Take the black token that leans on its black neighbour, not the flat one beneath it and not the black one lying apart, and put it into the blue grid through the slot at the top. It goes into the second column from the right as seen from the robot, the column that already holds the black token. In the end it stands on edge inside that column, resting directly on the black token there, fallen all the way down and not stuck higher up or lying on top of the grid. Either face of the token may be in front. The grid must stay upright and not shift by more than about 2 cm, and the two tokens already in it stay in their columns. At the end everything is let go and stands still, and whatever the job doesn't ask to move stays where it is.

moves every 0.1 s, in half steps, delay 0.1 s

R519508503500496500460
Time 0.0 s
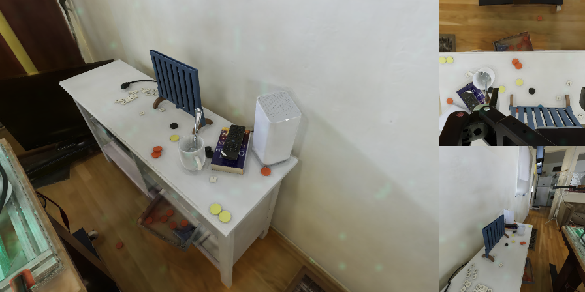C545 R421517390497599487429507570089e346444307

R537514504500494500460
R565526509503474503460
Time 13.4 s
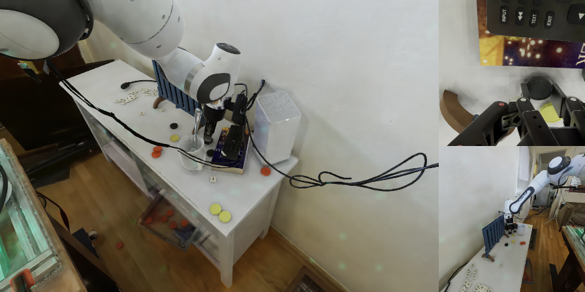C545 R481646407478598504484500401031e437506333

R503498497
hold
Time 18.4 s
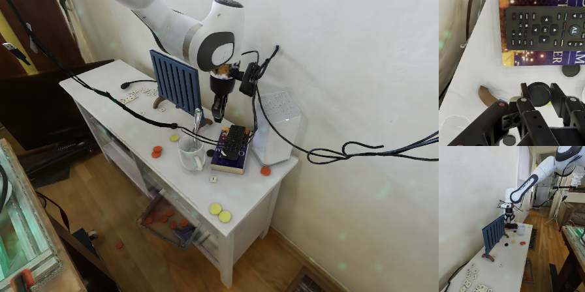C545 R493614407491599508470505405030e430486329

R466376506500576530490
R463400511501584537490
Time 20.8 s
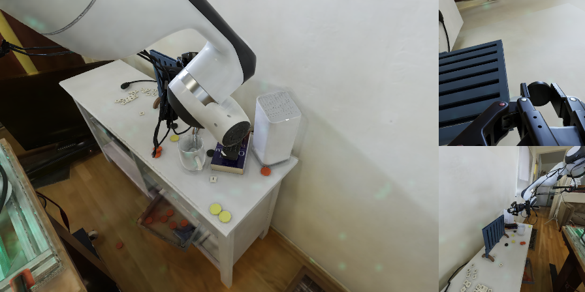C545 R462574418461491592532405504030e431491299

R494424527540550583490
R499430524535552583490e493532442
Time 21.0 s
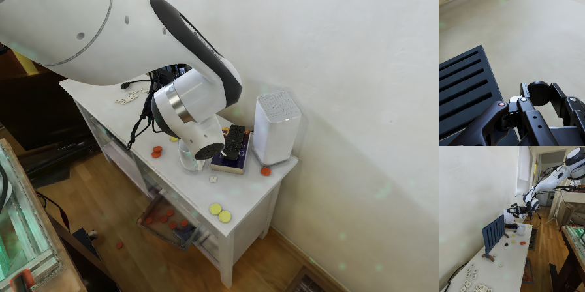C545 R458572420475478594552415494030e431494295

R504438524531554582490e492528445
R506444524527554582490
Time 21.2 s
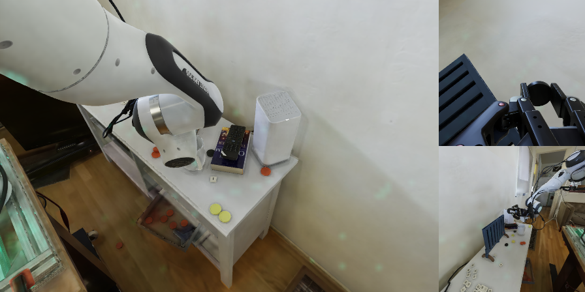C545 R455571421492469595569430483030e431496292

R507452521520558578490
R510458518516560578490
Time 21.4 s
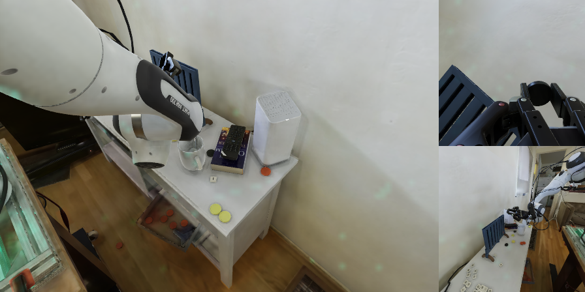C545 R452571424510468594581448473030e431498290

R514468513508564575490
R518478512501564574490
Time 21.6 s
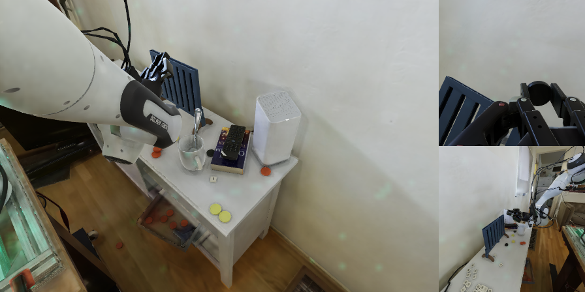C545 R449572426529472591586467462030e430500288

R525486509495562565490
R534492507489558557490e498524479
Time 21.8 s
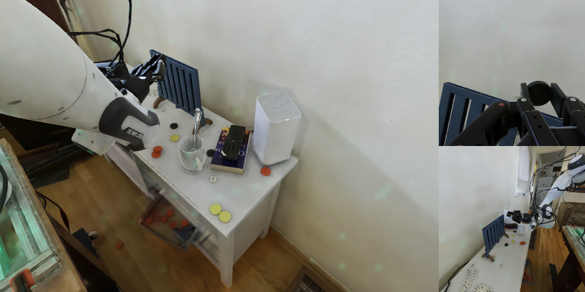C545 R447574427546483587586484452030e430501286

R544496505488550544490e501522487
R551498502489544535490
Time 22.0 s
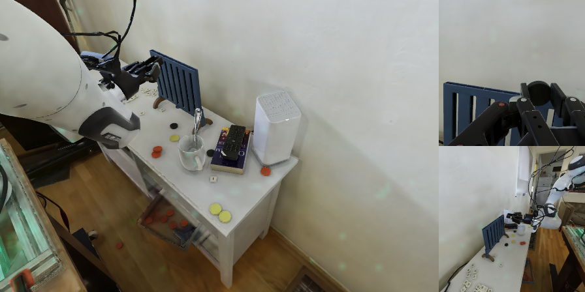C545 R445577428556495583582494444030e430503286

R559496501492534521490
R564494501495530513490
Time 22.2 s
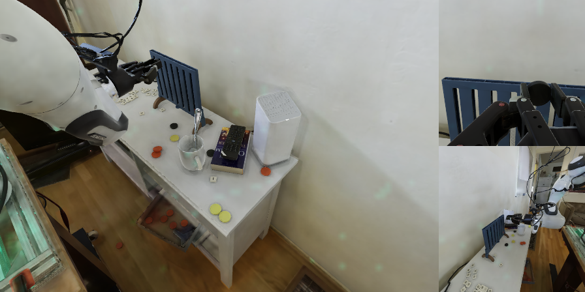C545 R444580428561504579579500439030e431504286

R564488501497524503490e502542484
R563482504499520498490e500544480
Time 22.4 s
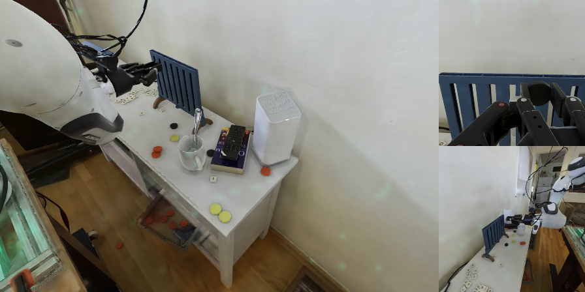C545 R444582428563507578578502437030e431505286

R563474506500518496490
R568474501500518496490
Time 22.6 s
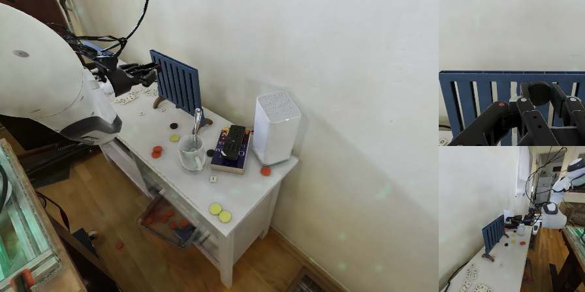C545 R443582429563508577578502437030e431507286

R571472498499518494490
R571472498499518494490
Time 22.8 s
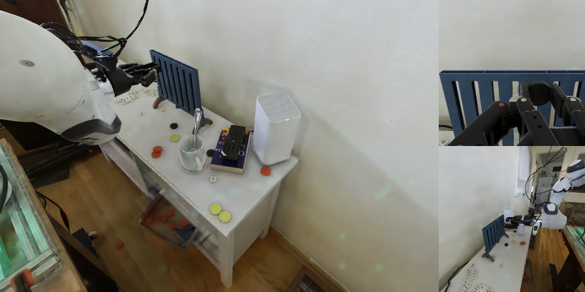C545 R443582429563508577577502437030e432508286

R570470496499516494490
R570470496501516493490
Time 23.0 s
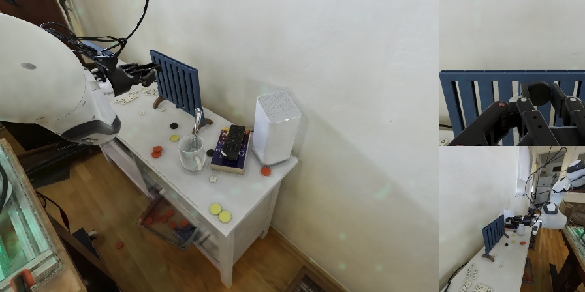C545 R445582429564509576576502436030e432509285

R560470498501514493490
R540480498502510495490
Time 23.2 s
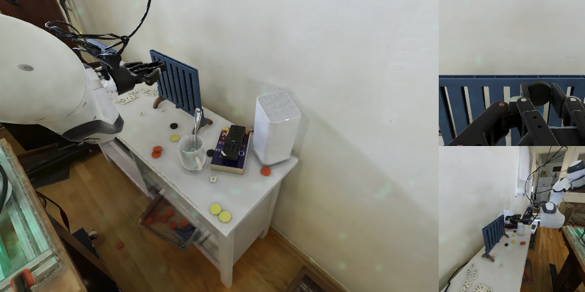C545 R450580429567507574574501433030e431509284

R520488500501506497490
R504496500
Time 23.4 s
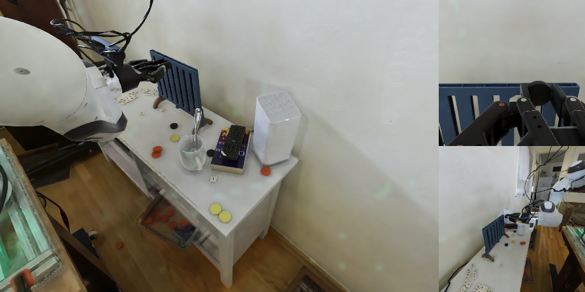C545 R452579429568506573573500431030e431510284

hold
R496500500
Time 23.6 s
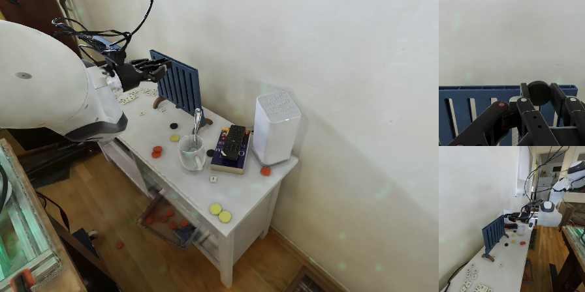C545 R453579429569506572572500431030e431510284

R496500500
R496500500
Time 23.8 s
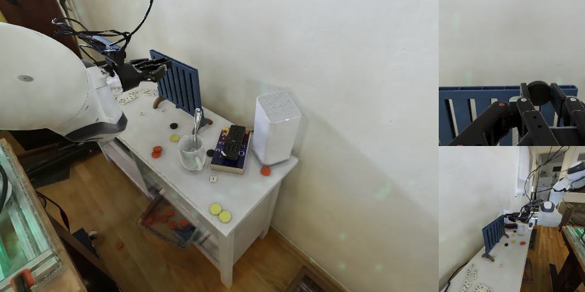C545 R453579429569506572572500431030e431511284

R496500500
R496500500
R496500500
R496500500
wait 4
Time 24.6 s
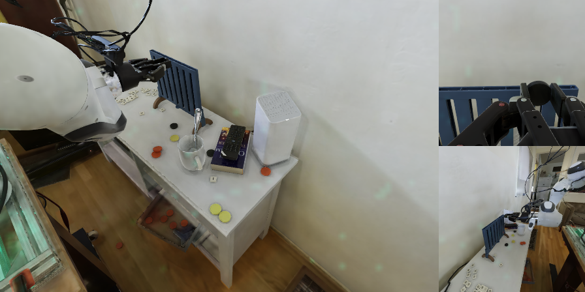C545 R452579429569506572572501431030e431511284

R509500505
R517498510498500501490
R530498520496500502490
R544494531495498504490e506506508
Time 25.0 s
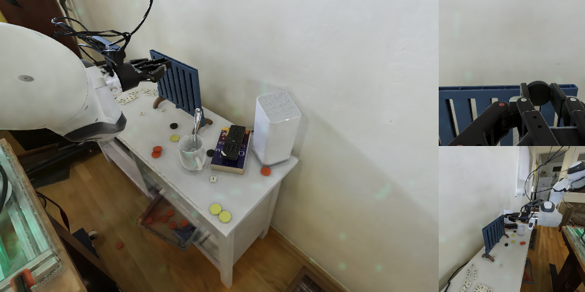C545 R453579429570507571571501430030e431511284

R550494540493496505490e507510512
R554496544492496506490
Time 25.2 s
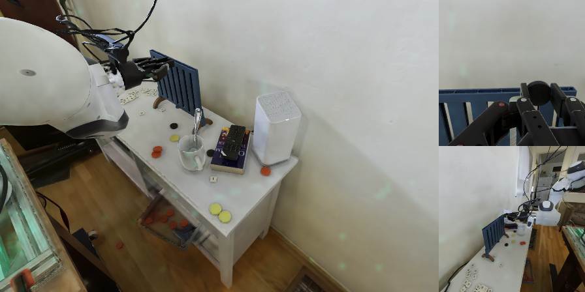C545 R456578431570509571571500430030e432510285

R548502540494496507490
R540506537496496506490
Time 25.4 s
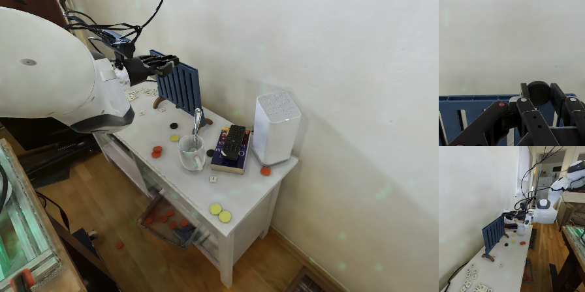C545 R460578433570511571571500430030e432510286

R530510529498496505490e507542501
R523510523e504550494
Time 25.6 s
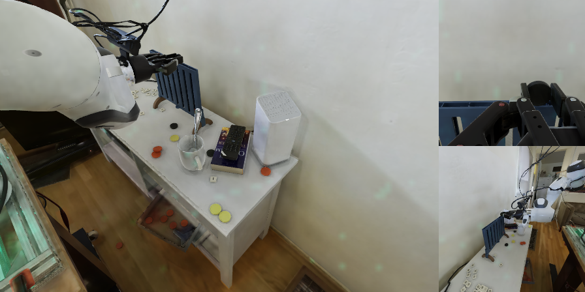C545 R462578435569511571572499430030e433510287

R518510516
R514510513
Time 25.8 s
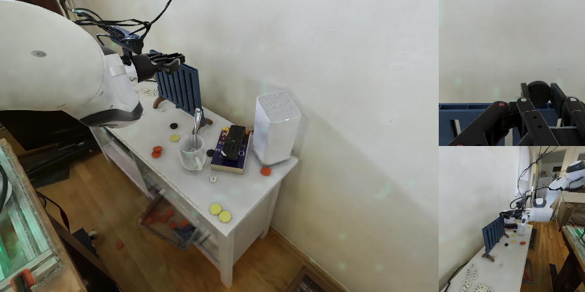C545 R463578435569512571572499430030e433511287

R511508511
R508506509e499544483
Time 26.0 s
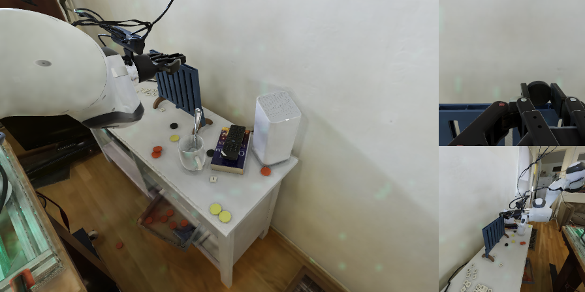C545 R463578436569512571572499430030e433512287

R508504508e497540484
R509504505
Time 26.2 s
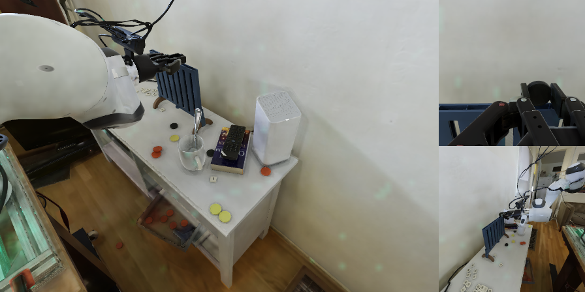C545 R463579436569512571572499431030e433514287

R510502502
R508500499
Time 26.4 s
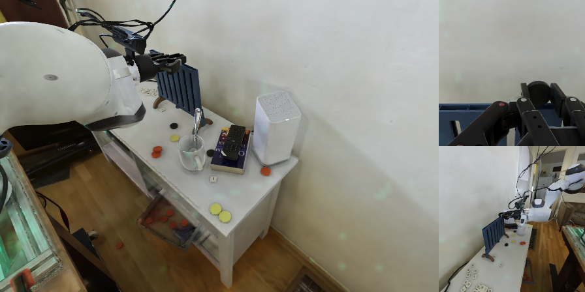C545 R464579437568513572572500431030e433516286

hold
hold
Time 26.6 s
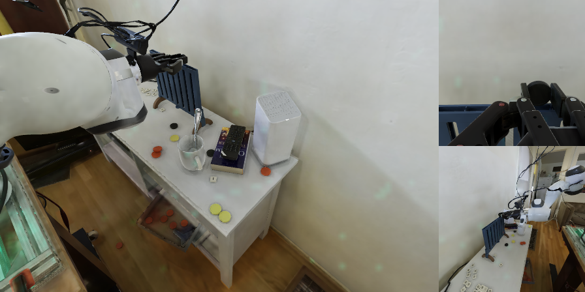C545 R464579437569513572572501431030e433517285

hold
R496498502
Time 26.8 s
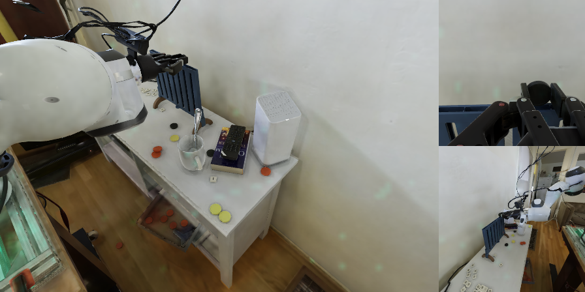C545 R464579437569514571572501431030e433518285

R496498502
R496498502
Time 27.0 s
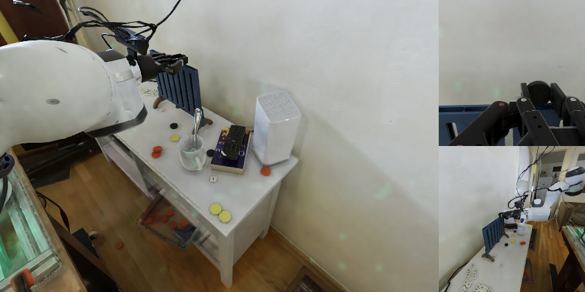C545 R464579437569513571572501431030e433518285

R496498502
hold
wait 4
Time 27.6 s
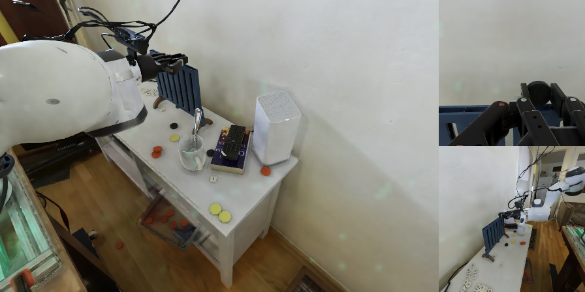C545 R464579437569513572572501431030e433518285

hold
hold
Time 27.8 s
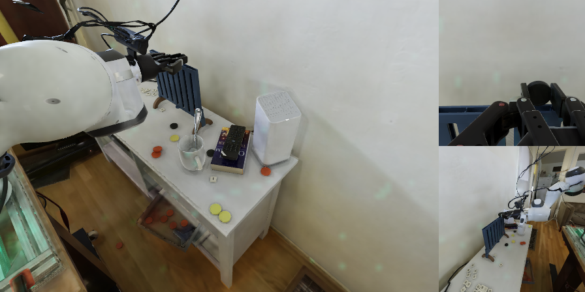C545 R464579437568513572572501431030e433518285

hold
hold
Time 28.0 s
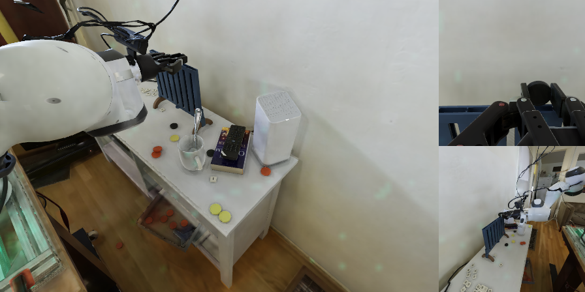C545 R464579437568513572573501431030e433518285

hold
R500504496
R500506496
R500508496
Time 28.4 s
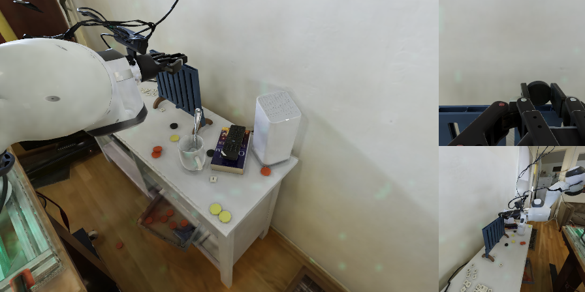C545 R464579437568513572573500431030e433518285

R501510497
R501512497e498518496
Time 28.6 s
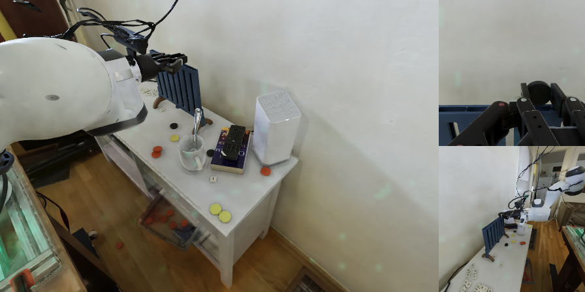C545 R464579437568513572573500431030e433518285

R501514497e500520496
R501516497
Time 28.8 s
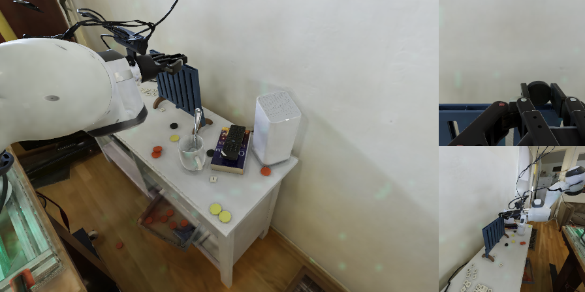C545 R464579437568513572573499431030e433518285

R502518499
R502516499
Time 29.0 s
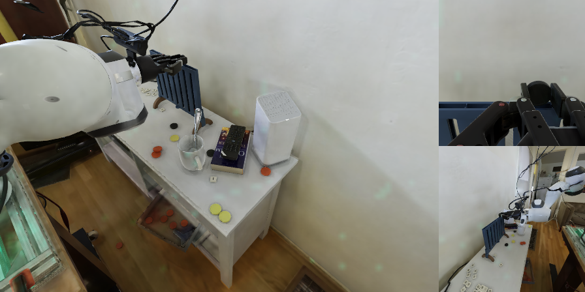C545 R464580437568513572573499432030e433518285

R503512501
R504512500
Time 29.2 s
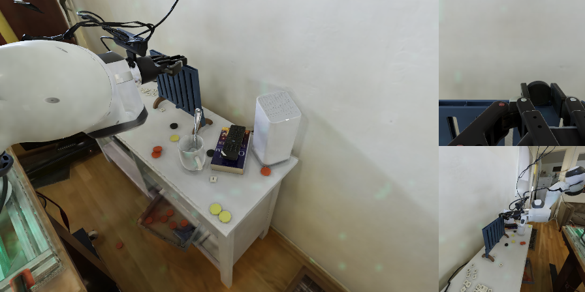C545 R464580436568513572573499432030e433518285

R504512500
R504512500
R504512500
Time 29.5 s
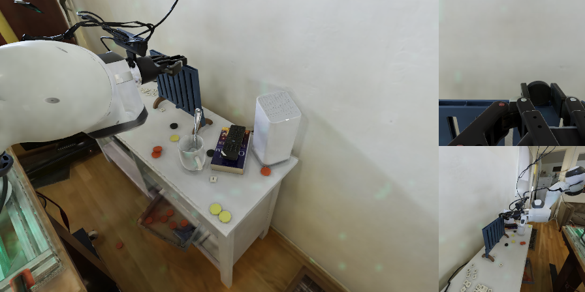C545 R464580436568512572573499432030e433518285

R504512500
R504512500
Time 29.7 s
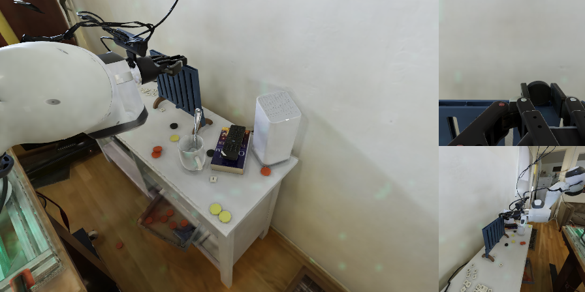C545 R464580437568512572573499432030e433519285

R503510501
hold
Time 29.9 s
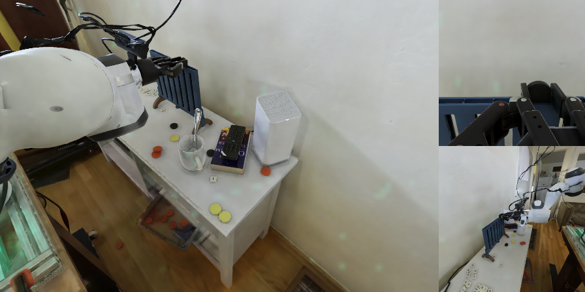C545 R464582436568513572572500431030e433520285

R499494503
R501494502
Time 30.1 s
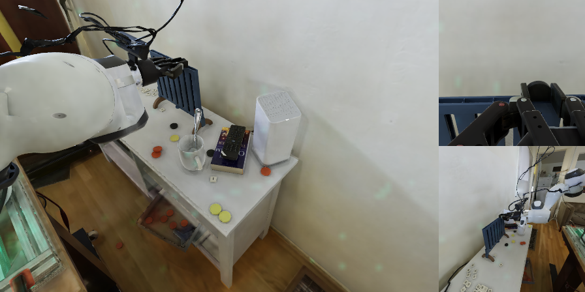C545 R464582437569513572572501431030e433521285

R500494500
R500494500
R500494500
R500494500
R500494500
R500494500
R500494500
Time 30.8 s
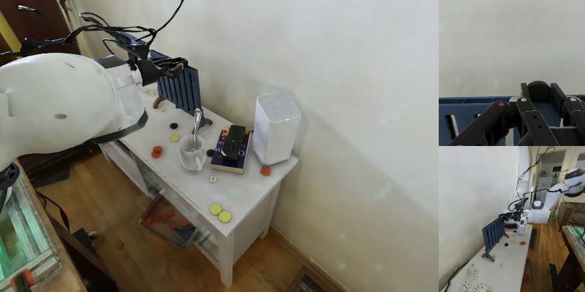C545 R464582437569513572572501431030e433521285

hold
hold
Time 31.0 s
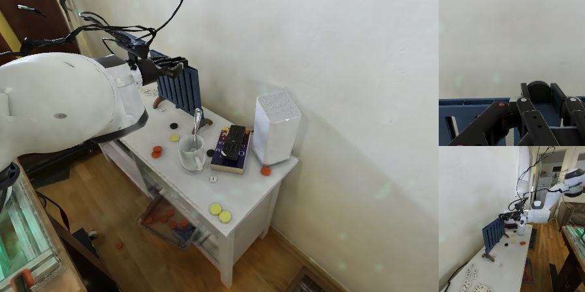C545 R464582437569513572572501431030e433521285

hold
hold
R499500498497500499540
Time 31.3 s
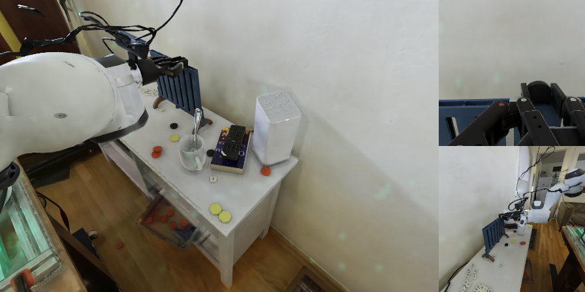C545 R464581437569512572572501431030e433521285

R499500498497500499540
R499500498498500501540
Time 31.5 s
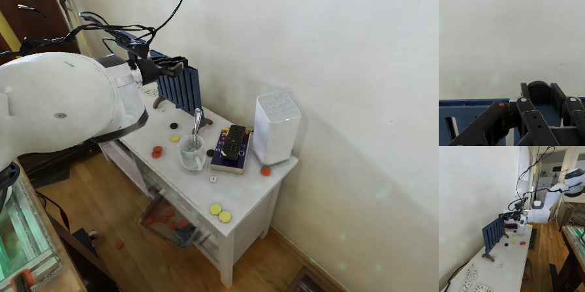C545 R464581437569512572572500431038e433521285

R499500498500500500540
R499500498500500500540
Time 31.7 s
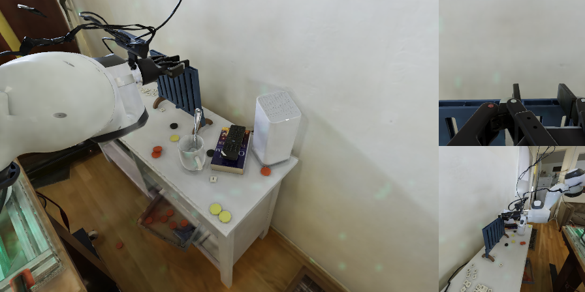C545 R464581437569512572572500431057e433521285

R499500498498500501532
R494492492498498501523
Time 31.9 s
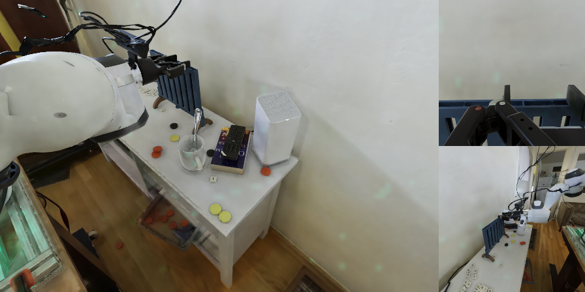C545 R464581437569512572572500431075e433521285

R487482486497496503514
R462482462493490505500
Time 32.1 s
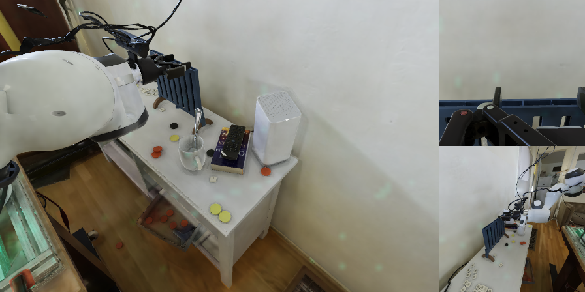C545 R464581437568513572573500432089e433520284

R443484438491484508500
R428502418489482509500
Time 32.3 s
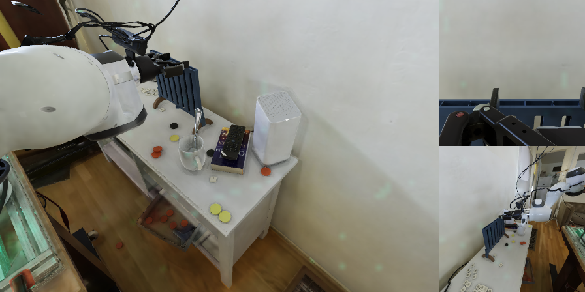C545 R460579435565516575576501435089e431517281

R424516409488482507500
R433522420492488506500
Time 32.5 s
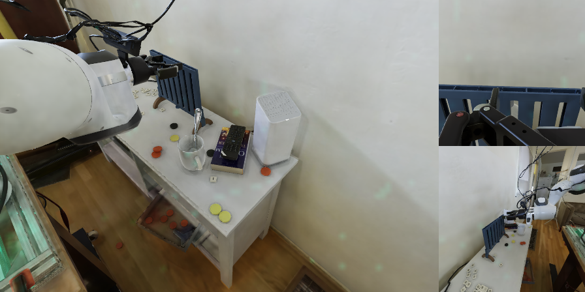C545 R455580428560520577579500439089e427514275

R445522437494490502500e465456463
R462516462e481470482
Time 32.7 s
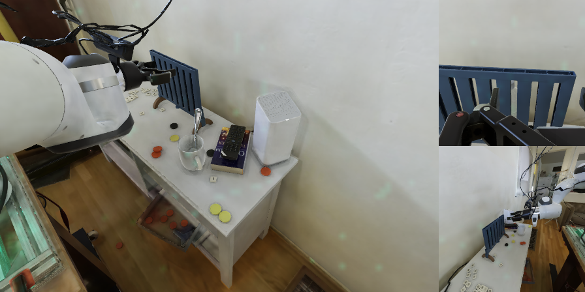C545 R450582422558524578580500440089e424511271

R474510481
R486502493506498499500
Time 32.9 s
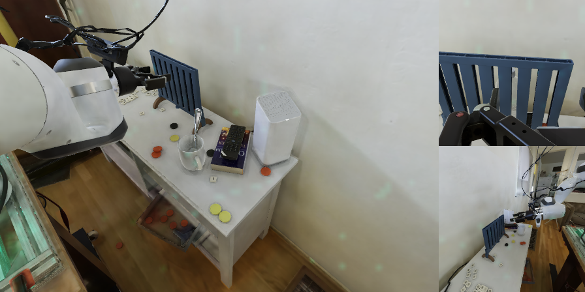C545 R448584420557525578581499441089e422509270

R493498499508498499500
R498494501508500499500
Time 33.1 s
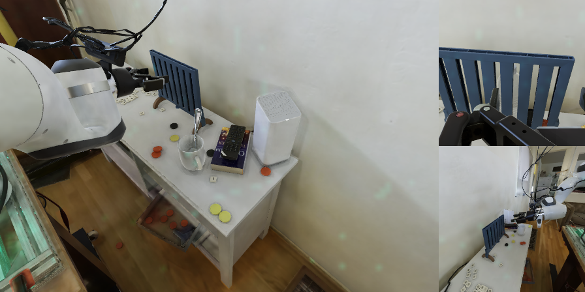C545 R447584420557526578581499442089e422508270

R501494502508500499500
R501494502508500499500
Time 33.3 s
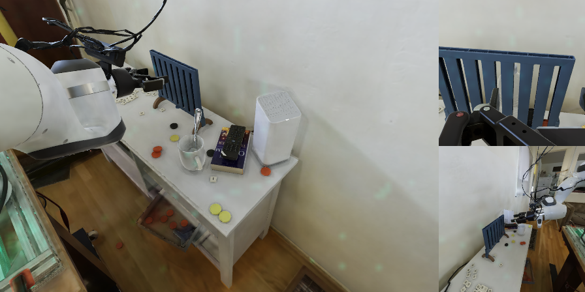C545 R447584420557525578581499442089e422508270

R501494502508500499500
R501496502506500499500
